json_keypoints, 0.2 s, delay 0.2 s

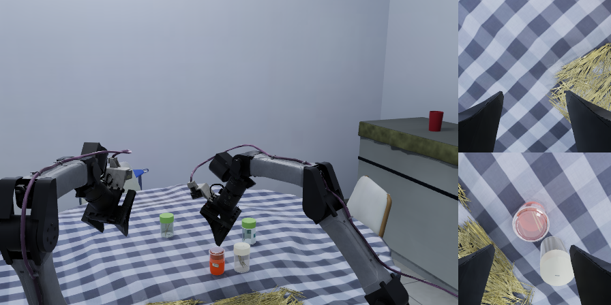R 404 -31 122, 20 44 -88, 91 -41 0, 83. L 317 268 203, 61 -34 -71, -49 -87 0, 70. Camera -832 165 676, 96 -17 -23, -18 -98 0
{"right": {"points": [380.2, -84.4, 227.2, 356.9, -10.1, 122.5, 450.4, -52.3, 122.0]}, "left": {"points": [243.5, 308.9, 288.7, 295.3, 229.0, 203.0, 339.0, 307.1, 203.3]}}

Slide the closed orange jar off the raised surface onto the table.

{"right": {"points": [381.6, -79.5, 208.2, 358.6, -4.8, 103.7, 452.1, -46.8, 103.4]}, "left": {"points": [243.4, 309.1, 288.4, 294.9, 229.2, 202.5, 338.7, 307.6, 202.8]}}
